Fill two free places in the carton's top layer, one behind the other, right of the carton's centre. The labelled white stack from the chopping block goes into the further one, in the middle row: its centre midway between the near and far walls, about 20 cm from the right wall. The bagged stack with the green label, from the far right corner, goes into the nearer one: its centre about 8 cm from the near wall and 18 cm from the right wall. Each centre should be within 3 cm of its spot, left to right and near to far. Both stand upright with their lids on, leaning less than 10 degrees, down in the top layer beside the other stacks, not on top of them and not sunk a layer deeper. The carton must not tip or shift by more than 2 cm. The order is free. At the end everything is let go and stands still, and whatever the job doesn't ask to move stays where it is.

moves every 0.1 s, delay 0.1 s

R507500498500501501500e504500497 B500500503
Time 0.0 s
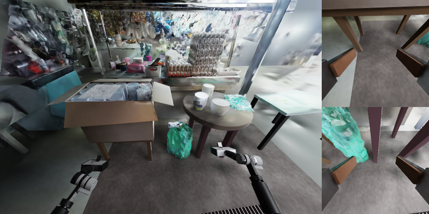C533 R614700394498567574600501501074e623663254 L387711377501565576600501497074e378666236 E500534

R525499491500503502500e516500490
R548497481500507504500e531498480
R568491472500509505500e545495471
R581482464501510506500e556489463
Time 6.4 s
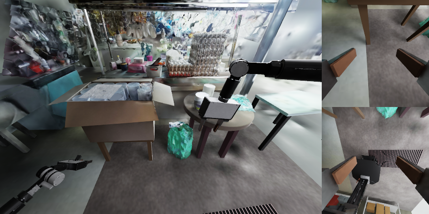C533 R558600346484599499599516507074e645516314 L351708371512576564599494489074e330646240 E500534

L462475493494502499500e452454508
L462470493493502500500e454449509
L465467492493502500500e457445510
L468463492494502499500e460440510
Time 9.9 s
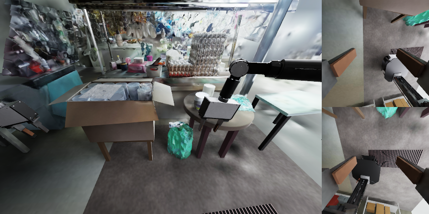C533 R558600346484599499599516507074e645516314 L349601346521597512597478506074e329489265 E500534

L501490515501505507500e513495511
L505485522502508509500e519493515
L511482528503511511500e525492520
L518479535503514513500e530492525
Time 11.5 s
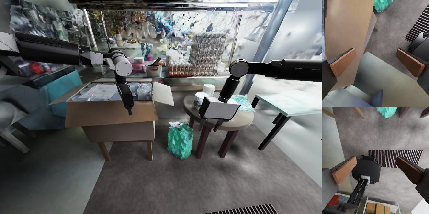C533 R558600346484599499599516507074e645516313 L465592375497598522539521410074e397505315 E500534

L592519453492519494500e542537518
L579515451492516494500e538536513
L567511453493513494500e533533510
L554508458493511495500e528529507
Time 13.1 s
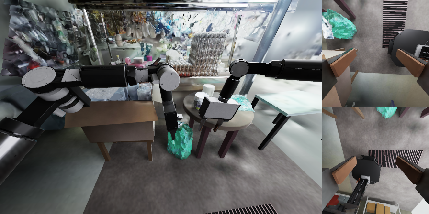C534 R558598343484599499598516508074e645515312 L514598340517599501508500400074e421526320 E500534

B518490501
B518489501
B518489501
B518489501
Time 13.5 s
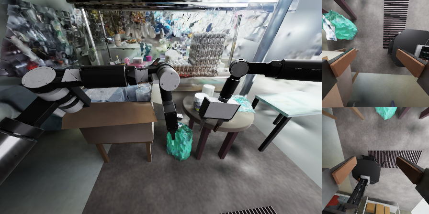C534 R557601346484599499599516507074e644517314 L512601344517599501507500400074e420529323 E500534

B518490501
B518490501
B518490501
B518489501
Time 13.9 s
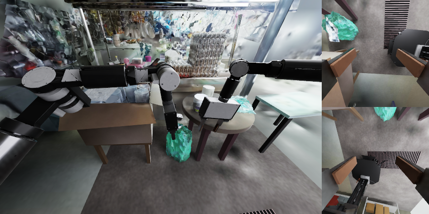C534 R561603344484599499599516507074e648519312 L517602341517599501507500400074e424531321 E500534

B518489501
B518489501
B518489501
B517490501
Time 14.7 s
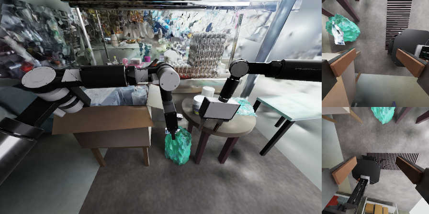C534 R555602349484599499598516508074e643519318 L511602346517599501508500400074e419530325 E500534

B518489501
B518489501
B518490501
B518490502
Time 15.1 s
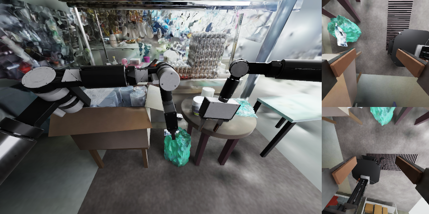C533 R559601348484599498598516508074e646517317 L515601345517599501508500400074e422529323 E500534

B518490502
B518489501
B518489501
B518489501
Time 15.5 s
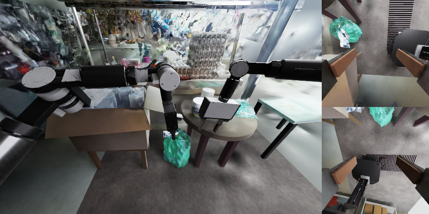C534 R559601349484599499598516507074e647518317 L515601346517599501508500400074e423529325 E500534

B518489501
B518490502
B518490502
B517490501
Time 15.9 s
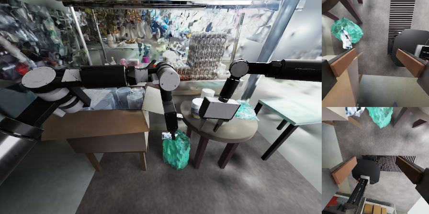C534 R557605344484599499599516506074e644522312 L513605342517599501507500400074e420533322 E500534

B517489501
B517489501
B518489501
B518489502
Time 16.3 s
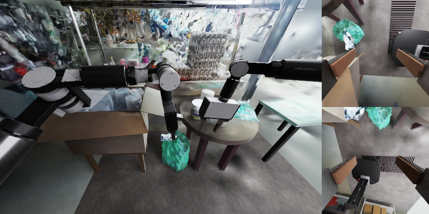C535 R557600345484599498598516508074e645517315 L513600342517599501508500400074e421528321 E500534

B518490502
B518490501
B518490501
B518489501
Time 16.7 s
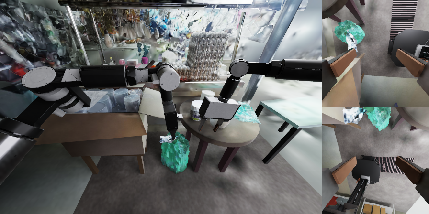C533 R557604351484599499598516507074e645520319 L513603348517599501507500400074e421532327 E500534

B518489501
B518489502
B518489501
B518490501
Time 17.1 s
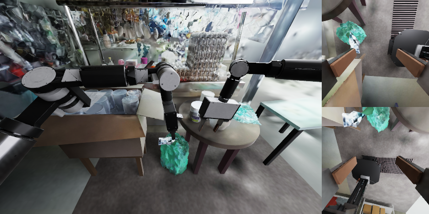C533 R557601346484599499599516506074e644518314 L513601344517599501506500400074e420530324 E500534

B518490501
B518490502
B518489502
B518489502
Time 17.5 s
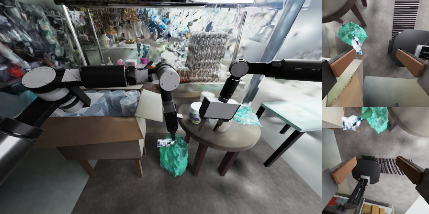C534 R557599347484599498598516508074e645516316 L513599344517599501508500400074e420527323 E500534

B518489501
B518489501
B517490501
B517490501
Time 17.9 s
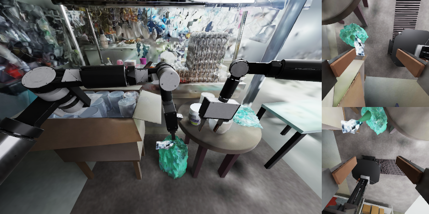C534 R560598349484599499598516508074e647515317 L516598346517599501508500400074e423526325 E500534

B517490501
B518489501
B518489501
B518489502
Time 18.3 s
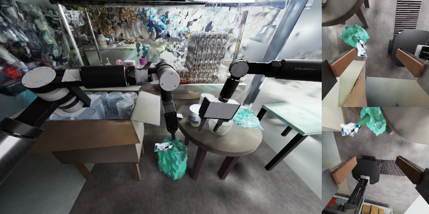C534 R557604345484599499599516507074e644520313 L513603343517599501507500400074e420532322 E500534

B518489502
B518490501
B518490501
B518490501
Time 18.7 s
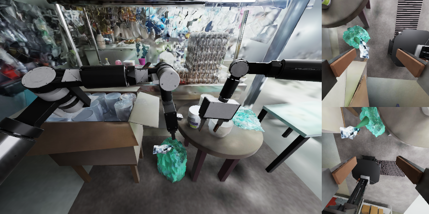C534 R554603345484599498598516509074e642520314 L510603341517599501509500400074e418531319 E500534

B518489501
B518489502
B518489502
B518489501
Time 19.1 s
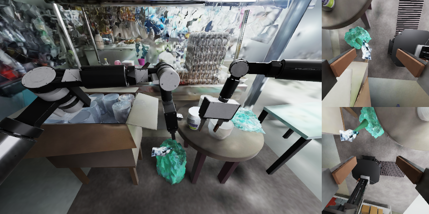C534 R554601344484599499599516507074e642518313 L510601342517599501507500400074e418529321 E500534

B518489501
B518489501
B518490501
B517490501
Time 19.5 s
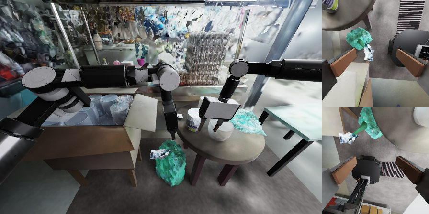C533 R558600348484599498598516508074e645516316 L514600345517599501508500400074e421528323 E500534

B517490502
B517490502
B518489501
B518489501
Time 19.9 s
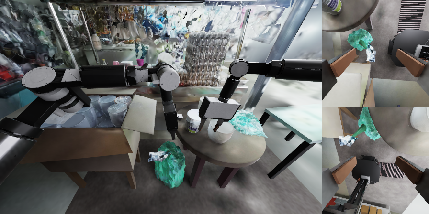C534 R560602351484599498598516508074e647519320 L516602348517599501508500400074e423530327 E500534

B518489501
B518489501
B518490502
B518490501
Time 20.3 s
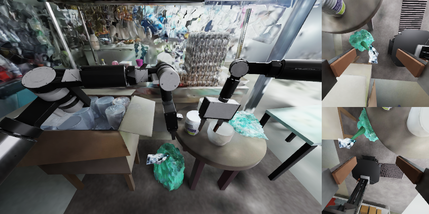C533 R558600350484599498598516509074e645517319 L514600346517599501509500400074e421528324 E500534

B518490501
B518489501
B518489501
B518489502
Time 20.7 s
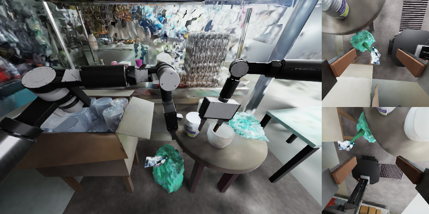C533 R559596349484599499598516508074e647512317 L515595345517599501508500400074e423524324 E500534

B518489502
B517489501
B517490501
B517490501
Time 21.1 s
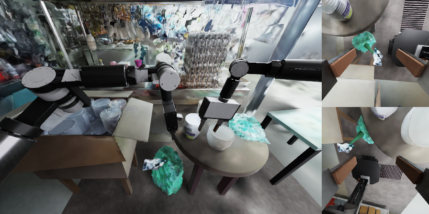C534 R559602348484599499598516507074e646518316 L515601345517599501507500400074e422530324 E500534

B518490501
B518489502
B518489502
B518489501
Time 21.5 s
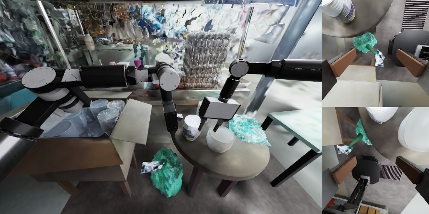C534 R557602350484599498598516508074e645519319 L513602347517599501508500400074e420531325 E500534

B518489501
B518489501
B518490501
B518490501
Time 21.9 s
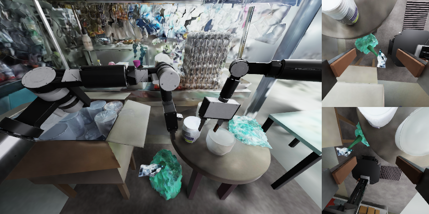C534 R558600351484599498598516509074e646516320 L514600347517599501509500400074e422528325 E500534

B518490501
B518489502
B518489502
B517489502
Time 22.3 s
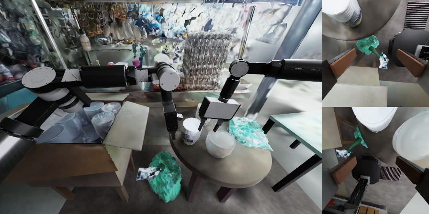C533 R558600348484599498598516508074e645517317 L514600345517599501509500400074e421528323 E500534

B517489501
B517490501
B518490501
B518490501
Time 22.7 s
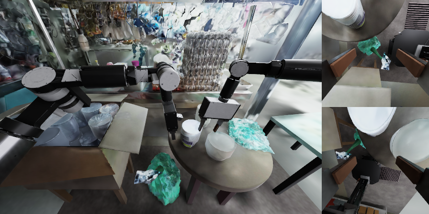C534 R559600349484599498598516508074e646516318 L515599346517599501508500400074e422528325 E500534

B518489501
B518489501
B518489501
B518489502
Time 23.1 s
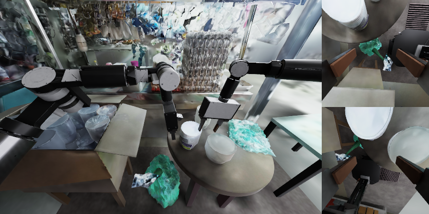C534 R558599344484599499598516507074e645515313 L514599341517599501507500400074e421527321 E500534

B518489502
B518490501
B518490501
B517490501
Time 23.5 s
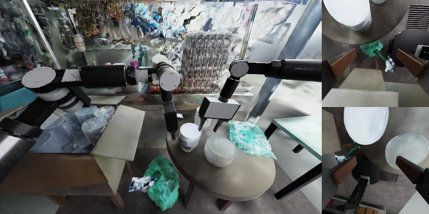C535 R558598350484599498598516509074e646515320 L514598347517599501509500400074e421526325 E500534

B517489501
B517489501
B518489502
B518489502
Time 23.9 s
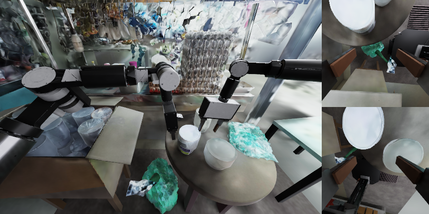C533 R557599349484599498598516508074e645515318 L513598346517599501508500400074e421527325 E500534

B518490502
B518490501
B518490501
B518489501
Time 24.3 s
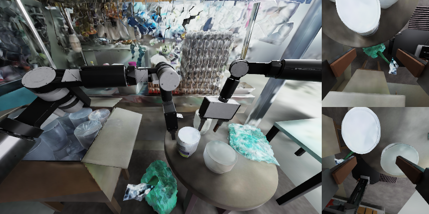C534 R557598344484599499598516508074e644515312 L513598341517599501508500400074e420527320 E500534

B518489501
B518489501
B518489501
B518489501
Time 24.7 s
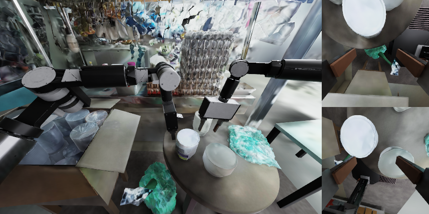C533 R557599351484599498598516508074e645515320 L513599347517599501509500400074e421527326 E500534

B517489501
B513492501
B509495501
B505497501
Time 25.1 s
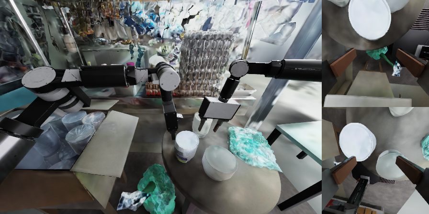C533 R558604348484599499599516506074e645521315 L514604346517599501506500400074e421532326 E500534

hold
hold
hold
hold
R501505501500500500460 L501506501500500500460
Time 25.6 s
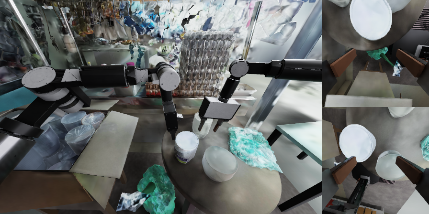C534 R556602348484599498598516508074e644519317 L512602345517599501508500400074e419530324 E500534

R502511503500500500460 L501512503500500500460
R502509502500500500460 L501509502500500500465
R501509502500499500461 L500509502500500500477
R500512503500499500479 L500512503500500501491
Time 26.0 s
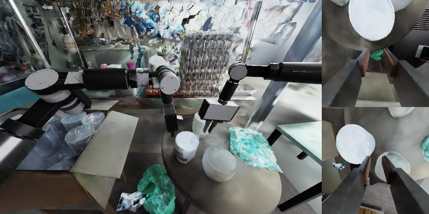C534 R557606349484599499598516508000e644520318 L512606346517599501508500400019e420532324 E500534

R500509502 L500509502
R500509502 L500509501
R500512503 L500512503
R500509502 L499509502
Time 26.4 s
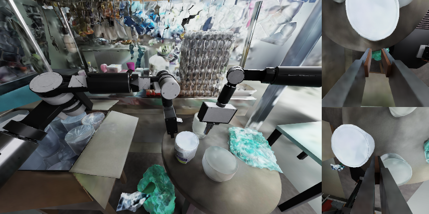C534 R556610350484599499598516508000e644522319 L512610347516599501508500400017e420534325 E500534

R500509502 L499509502
R500512503 L500512503
R501508502 L500509502
R500509501 L500509501
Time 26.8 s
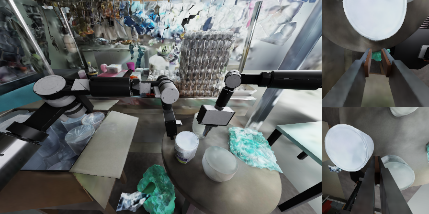C534 R557614351484599498598516508000e643525320 L512614348516599501508500400017e420537326 E500534

R500513502 L500512501
R500509501 L499509501
R500509500 L500509501
R500513500 L500512500
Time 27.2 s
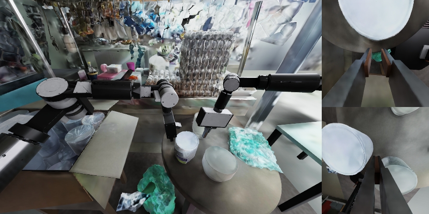C534 R556618352484599499598516509000e643527321 L512618348516599501508500400017e420539327 E500534

R500509499 L500509500
R500508499 L500509500
R500511500 L500512500
R501509500 L499509500
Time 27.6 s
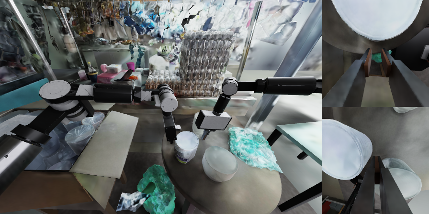C534 R556623352484599499598516509000e643529322 L512623348516599501508500400017e420541327 E500534

R501509500 L499508500
R500510500 L500509500
R500509500 L500509500
R500506500 L500506500
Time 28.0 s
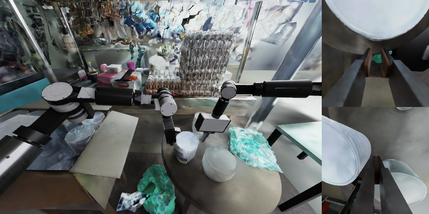C534 R556627352484599499598516509000e643531323 L512627348516599501508500400017e420543328 E500534

R500505500 L500506500
R500506500 L500507500
R500506499 L500506500
R500506499 L500505500
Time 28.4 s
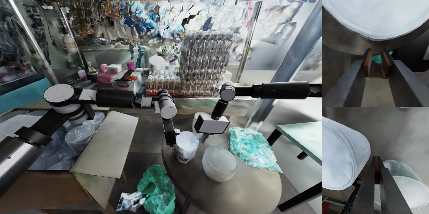C534 R556629352484599498598516509000e643532324 L512629348516599501508500400017e420544328 E500534

R500506500 L500505500
R500504500 L500504500
R499501500 L501502500
R497500500 L502501500e500506501
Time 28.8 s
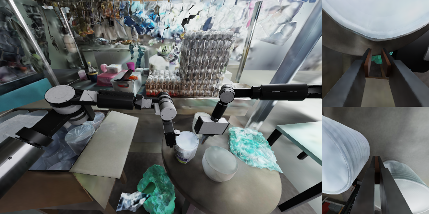C534 R556631352484599498598516509000e642533324 L512631348516599501508500400017e421546328 E500534

R496500500 L503500500e500506501
R497500500 L503500500
R497500499 L502500500
R497500499 L502500500
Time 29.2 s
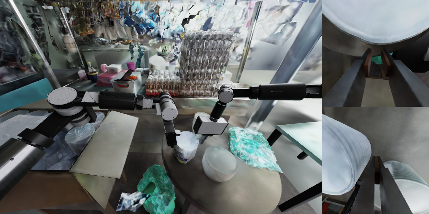C534 R555631352484599499598516509000e641533325 L513631348516599501508500400017e421547328 E500534

R498500500 L502501500
R498500500 L502501500
hold
R498501500 L501500500
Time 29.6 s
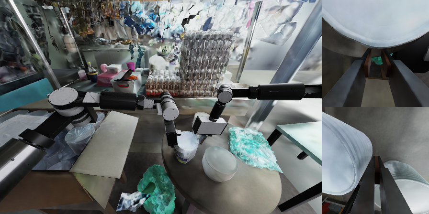C534 R554631351484599498598516509000e641533325 L514631349516599501508500400017e422547328 E500534

R497501500 L502500500
R497500500
R498500500 L502500500
R498500500 L502500500
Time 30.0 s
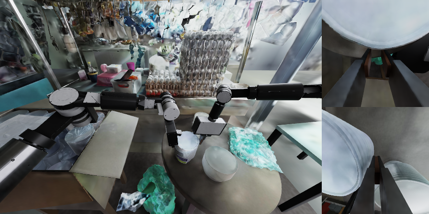C534 R553631351484599498598516509000e640533325 L515631349516599501508500400017e423547328 E500534

R497500500 L502500500
R498500499
hold
hold
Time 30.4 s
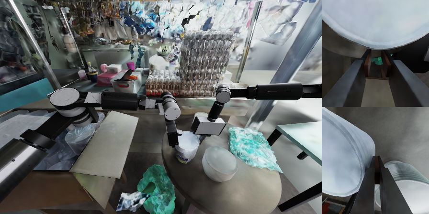C534 R553631351485599498598515508000e639532325 L515631349516599501508500400017e424547327 E500534

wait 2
R499494500 L501495500
R499488500 L501488500
R499486500 L500486500
R499486500 L500486500
